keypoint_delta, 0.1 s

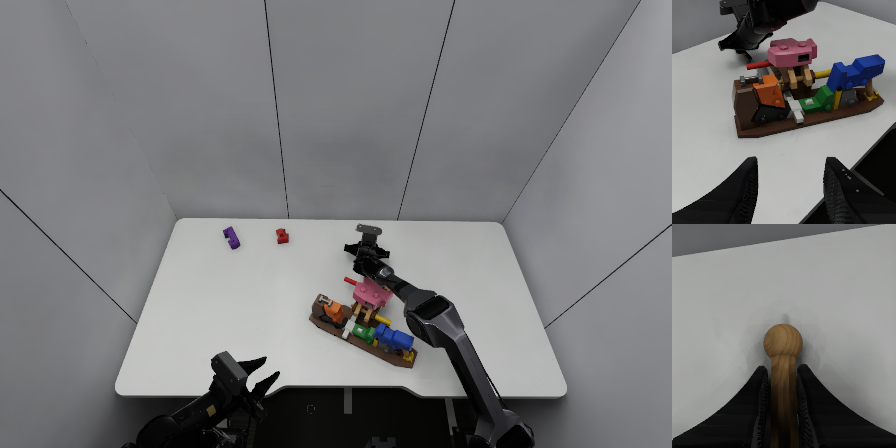R 129 952 687, 13 67 73, 98 1 -18, 13. L -125 755 224, 62 44 65, 72 -1 -69, 34. Camera 970, 2 77 63, 100 -2 0

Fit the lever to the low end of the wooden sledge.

R500478500515499498489499502 L500500500503500497496500504
